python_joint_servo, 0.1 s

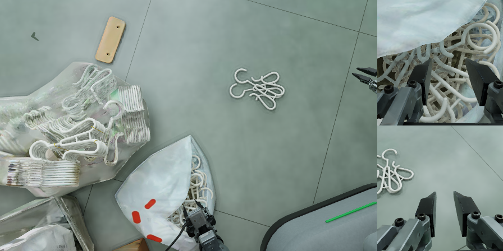R joints -82 42 8 105 35 -16 0, 410 -211 189, 68 35 -64, 45 -89 -1, 22. L joints 41 -10 75 -105 -82 -27 -35, 214 436 111, 54 13 -83, 10 -99 -8, 39. Camera 394 368 1111, 6 -3 -100, -38 -93 0
right.servo_j([-1.424, 0.731, 0.144, 1.837, 0.604, -0.285, 0.003])
right.gripper.move(0.022)
left.servo_j([0.718, -0.174, 1.309, -1.839, -1.440, -0.473, -0.604])
left.gripper.move(0.039)

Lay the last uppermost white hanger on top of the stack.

left.servo_j([0.749, -0.137, 1.336, -1.783, -1.426, -0.515, -0.527])
left.gripper.move(0.040)
